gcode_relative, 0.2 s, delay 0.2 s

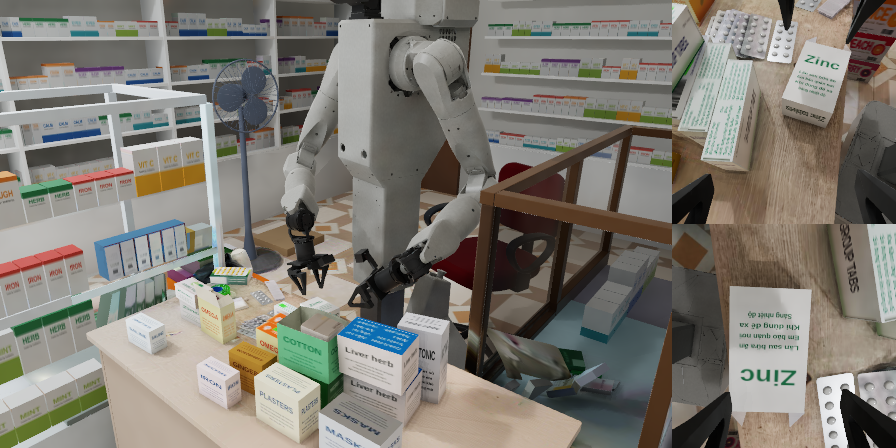R 362 118 98, -3 28 -96, 98 19 2, 68. L 313 290 133, 36 -67 -65, -88 -48 1, 85. Base. Head 0 66. Camera 1055 1335 813, -51 -79 -34, -84 54 0

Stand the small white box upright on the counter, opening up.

T1 G91 G1 X-5.0 Y8.7 Z-0.1 A-0.1 B0.4 C-0.9 S67.7
T2 G91 G1 X0.0 Y0.0 Z0.0 A0.0 B0.0 C0.0 S85.9
